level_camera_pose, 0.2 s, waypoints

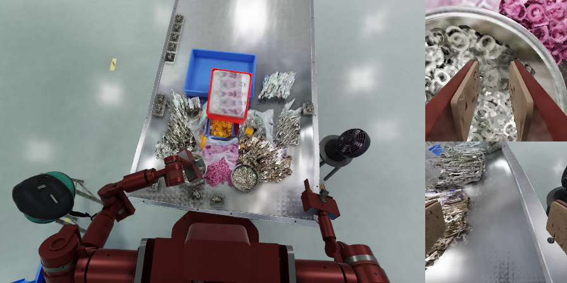R 440 1085 230, 6 41 91, 92 32 -21, 74. L -76 1133 316, 28 95 14, 42 1 -91, 19. Camera 1167, -1 93 37, 100 1 0
R610771307506541591592532479074 L481783329528595514542501409019

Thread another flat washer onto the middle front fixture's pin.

R610771308 L481784329528595515542502409018
